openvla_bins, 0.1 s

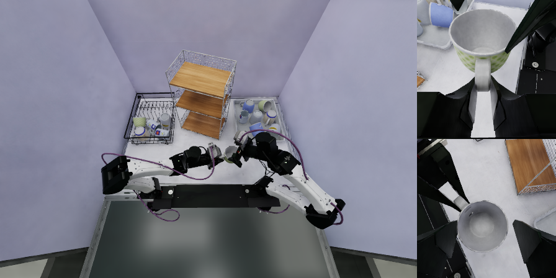R 127 60 774, -76 -14 64, 47 -80 38, 91. L 71 104 820, 93 -13 34, 28 85 -44, 17. Camera 956, -1 -50 -87

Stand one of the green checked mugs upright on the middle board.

129 129 127 128 128 128 255 127 127 128 127 127 127 0
